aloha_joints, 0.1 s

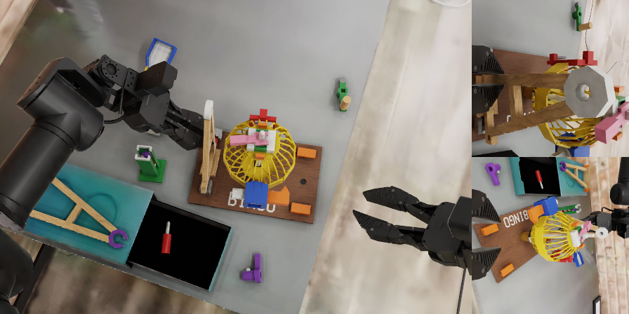R joints -7 -118 43 -141 -73 -14 10, 354 -184 181, 44 69 -57, 84 -54 0, 34. L joints -73 37 -80 -60 34 4 -76, 520 99 89, -15 -69 -71, -98 17 4, 12. Camera 154 42 1013, 33 0 -94, -1 -100 0
[-1.270, 0.652, -1.392, -1.047, 0.591, 0.062, -1.320, 0.12, -0.121, -2.059, 0.750, -2.464, -1.268, -0.237, 0.176, 0.31]

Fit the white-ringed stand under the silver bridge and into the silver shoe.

[-1.264, 0.648, -1.394, -1.036, 0.585, 0.049, -1.317, 0.00, -0.121, -2.059, 0.750, -2.464, -1.268, -0.237, 0.176, 0.32]
